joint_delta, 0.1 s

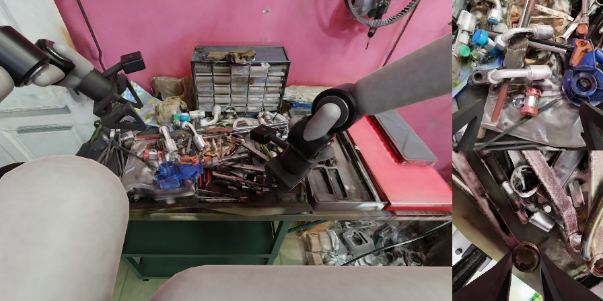R joints -105 30 -116 -105 116 29 8, 373 -54 83, 12 21 -97, 67 -74 -8, 25. L joints -6 77 18 -128 29 42 -76, 495 266 188, 20 -54 -82, -94 -34 0, 89. Torso joints 539. Base. Camera 65 61 505, 70 0 -71, 1 -100 0

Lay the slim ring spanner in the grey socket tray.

R474538503505478556415475 L500500500500500500500499 B500500501
